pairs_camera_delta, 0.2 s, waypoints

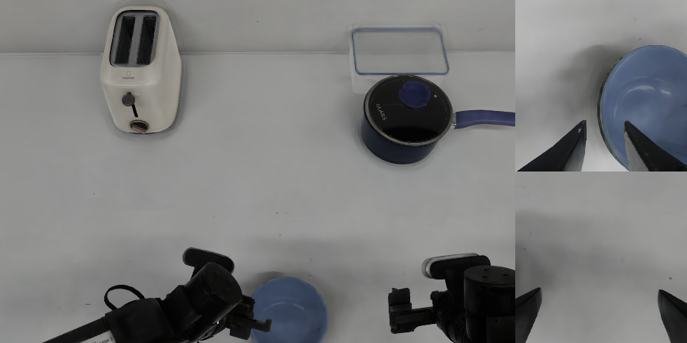R 253 182 772, -14 -14 98, 99 -9 13, 87. L -28 213 803, 41 9 91, 89 14 -42, 28. Camera 912, -1 -48 -88

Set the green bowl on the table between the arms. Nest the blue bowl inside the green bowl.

R: position x=+0 y=+0 z=+0 rotation rx=+0.0 ry=+0.0 rz=+0.0 grip=+1 | L: position x=-26 y=+0 z=-45 rotation rx=-0.3 ry=-0.3 rz=+0.1 grip=+37
